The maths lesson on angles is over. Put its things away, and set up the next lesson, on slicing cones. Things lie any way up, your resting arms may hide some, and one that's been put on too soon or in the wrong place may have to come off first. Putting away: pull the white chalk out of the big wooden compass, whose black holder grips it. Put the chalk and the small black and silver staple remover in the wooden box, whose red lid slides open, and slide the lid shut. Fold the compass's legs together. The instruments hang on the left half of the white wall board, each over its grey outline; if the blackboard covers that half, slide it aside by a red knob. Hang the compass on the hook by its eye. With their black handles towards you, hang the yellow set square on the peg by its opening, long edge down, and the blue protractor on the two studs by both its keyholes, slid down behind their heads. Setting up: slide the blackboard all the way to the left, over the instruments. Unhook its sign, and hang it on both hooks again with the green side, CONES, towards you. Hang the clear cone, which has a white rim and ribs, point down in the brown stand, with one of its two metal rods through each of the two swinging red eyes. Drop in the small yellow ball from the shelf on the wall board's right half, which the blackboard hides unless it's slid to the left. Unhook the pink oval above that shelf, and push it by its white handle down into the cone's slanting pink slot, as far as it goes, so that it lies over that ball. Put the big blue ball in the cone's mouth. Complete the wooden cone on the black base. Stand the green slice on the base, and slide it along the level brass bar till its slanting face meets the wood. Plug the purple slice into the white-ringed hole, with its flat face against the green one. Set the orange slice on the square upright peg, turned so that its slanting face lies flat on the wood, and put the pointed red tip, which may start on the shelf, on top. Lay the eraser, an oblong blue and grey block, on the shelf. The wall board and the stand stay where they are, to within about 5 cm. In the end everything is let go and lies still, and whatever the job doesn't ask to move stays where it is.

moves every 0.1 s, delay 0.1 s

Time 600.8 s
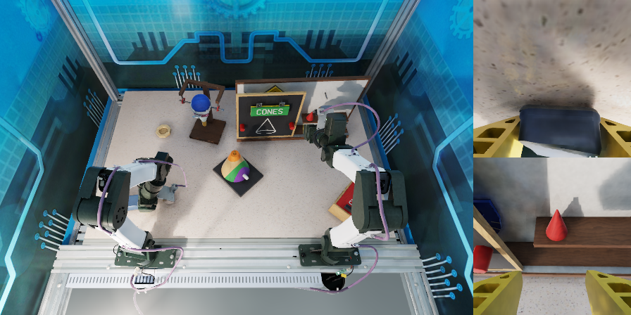C560 R576706407493554584600500508049 L414739340451587491519501402051

R501497519505501501500
R500495520506501501500
R499494521505501501500
R499494522505501501500
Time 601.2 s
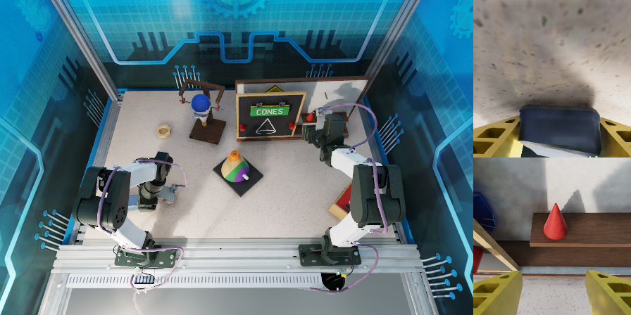C560 R576710409494555583600500508049 L414739340451587491519501402051

R499491521505501501500
R499487519506501500500
R499485518507501500500
R499485517507501501500
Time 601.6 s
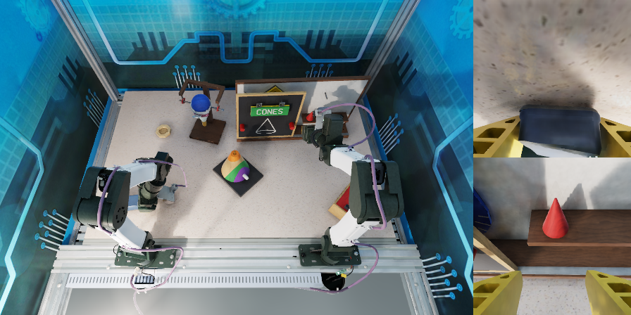C560 R576712410494556583600500508049 L414739340451587491519501402051

R499486517506501501500
R499486516506501501500
R499487516506501501500
R499487516506501501500
R499487516506501500500
R499487516506501500500
R499487516505501501500
R499487516505501501500
R499487516505501501500
R499488516505501501500
R499488515505501501500
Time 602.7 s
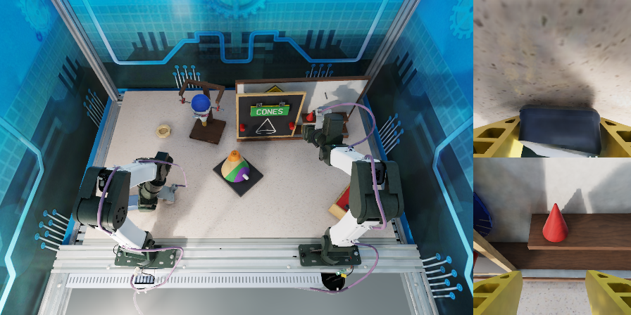C560 R576711410494555583600500508049 L414739340451587491519501402051

R499488515505501500500
R499488515505501500500
R499488515505501501500
R499489515505501501500
R499489515505501501500
R499489515505501501500
R499488515505501500500
R499488515505501500500
R499488515505501501500
R499489515505501501500
R499488515505501501500
R499488515505501501500
R499489515505501501500
R499489515505501500500
R499489515505501500500
R499488515505501500500
R499488515505501501500
R499488515505501501500
R499488515505501501500
R499489515505501501500
R499488515505501501500
R500489513505501500500
R499491511504501500500
R499491511504501500500
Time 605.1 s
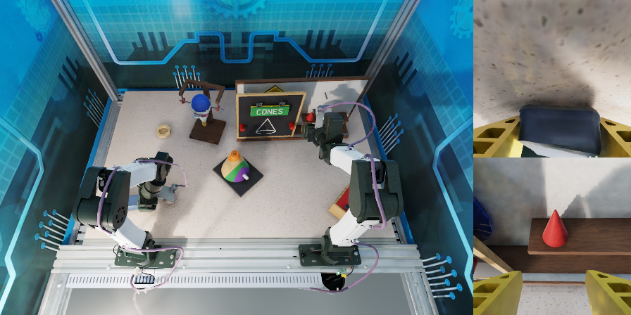C560 R576710411494554584600500508049 L414739340451587491519501402051

R499492511504501501500
R500492511504501501500
R499491511504501501500
R499492511504501501500
R499492510504501501500
R499492510504501501500
R499492510503501501500
R499493510503501501500
R499493510503501501500
R499493510503501500500
R499493510503501500500
R499493510503501501500
R499493510503501501500
R499493510503501501500
R499493510503501501500
R499493510503501501500
R499493510503501501500
R499493510503501501500
R499493510503501501500
R499493508503501501500
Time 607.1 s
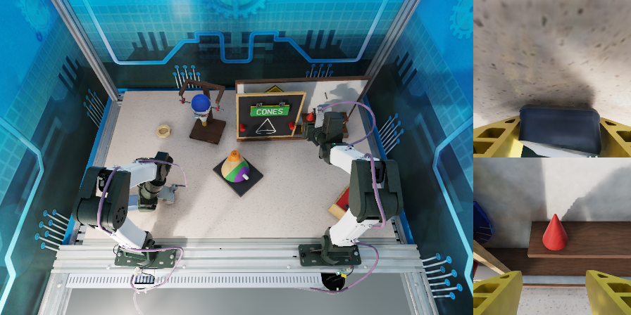C560 R576709412494553585600500508049 L414739340451587491519501402051

R500495505
R500497503
R501498502
R500498502
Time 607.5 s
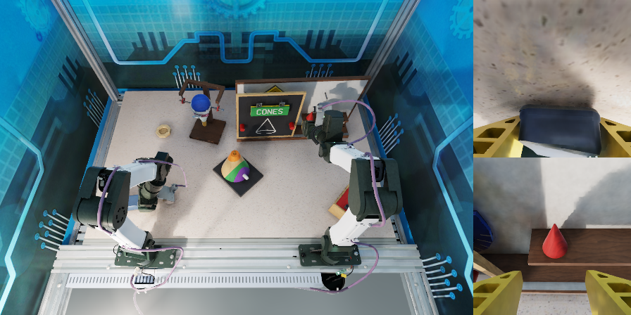C560 R576708413494552585600500507049 L414739340451587491519501402051

R500499502
R500498509503501500500
R501498515504502500500
R501502521504502500500
R501504521503502500500
R501504519503502500500
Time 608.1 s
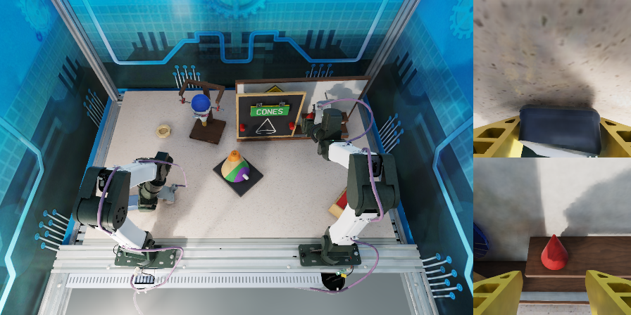C560 R576709417494550586600501507049 L414739340451587491519501402051

R500503514503502500500
R500501512502502499500
R500501511
R500501511
